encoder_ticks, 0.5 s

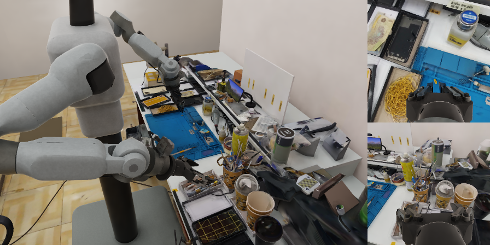R joints 43 -62 -106 137 40 -20 -17, 291 -347 208, 78 19 -60, 25 -97 2, 89. L joints -4 -27 71 -102 -132 15 -55, 422 305 36, 25 7 -97, 31 -95 1, 17. Camera 21 -927 852, 26 78 -57, 95 -32 -1
2535,1344,845,3605,2505,1825,1852,89,2001,1738,2861,887,548,2218,1425,17

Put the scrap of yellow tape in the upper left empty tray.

2535,1344,845,3605,2505,1825,1852,89,2024,1714,2870,927,565,2207,1455,3
